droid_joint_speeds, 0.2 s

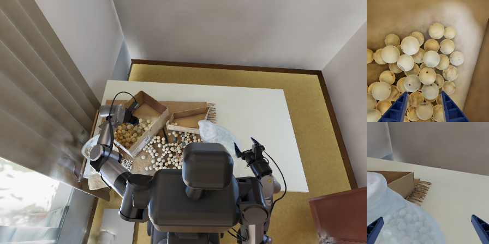R joints 30 -13 -29 -132 96 -46 32, 334 -305 236, 92 29 -28, 31 -95 2, 101. L joints -47 54 -23 -58 -107 -76 -69, 492 364 130, 25 -21 -95, -36 -93 11, 37. Camera -102 42 1315, 46 0 -89, 2 -100 1

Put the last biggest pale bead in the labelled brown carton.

[0.00, 0.00, 0.00, 0.00, 0.00, 0.00, 0.00, 0.00, -0.17, 0.74, 0.28, -0.50, 0.53, -0.71, -0.60, 0.64]
